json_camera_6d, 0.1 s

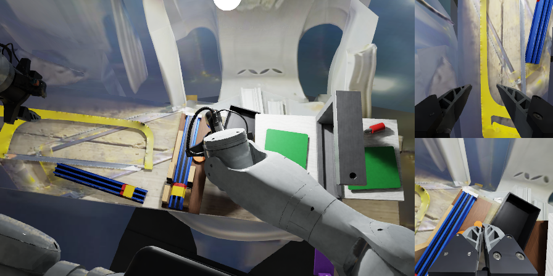R 18 6 986, -9 -15 98, 97 -25 6, 0. L -398 -77 982, 15 30 94, -14 95 -28, 49. Camera 992, 0 -29 -96
{"right": {"position": [0.018, 0.006, 0.986], "rotation": [-0.233, -0.958, -0.169, 0.968, -0.246, 0.056], "gripper": 0.000}, "left": {"position": [-0.398, -0.077, 0.982], "rotation": [0.980, 0.088, -0.181, -0.136, 0.951, -0.277], "gripper": 0.049}}

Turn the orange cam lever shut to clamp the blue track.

{"right": {"position": [0.011, 0.002, 0.985], "rotation": [-0.230, -0.958, -0.174, 0.967, -0.244, 0.067], "gripper": 0.000}, "left": {"position": [-0.406, -0.079, 0.981], "rotation": [0.982, 0.060, -0.180, -0.109, 0.954, -0.279], "gripper": 0.050}}
